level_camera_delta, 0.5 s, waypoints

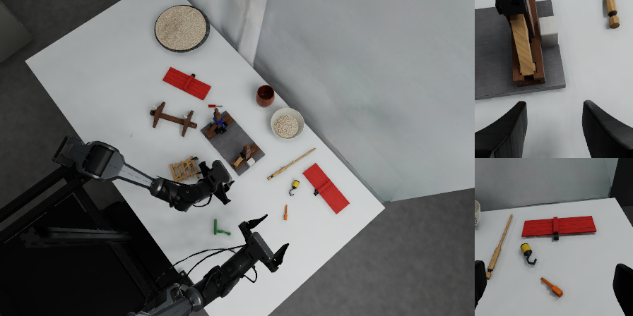R 109 938 18, 70 41 58, 59 13 -80, 99. L -38 1067 210, 54 74 40, 55 4 -83, 43. Camera 1132, 0 97 26, 100 0 0

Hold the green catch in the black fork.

R504451446493521492501 L477490420499530497534
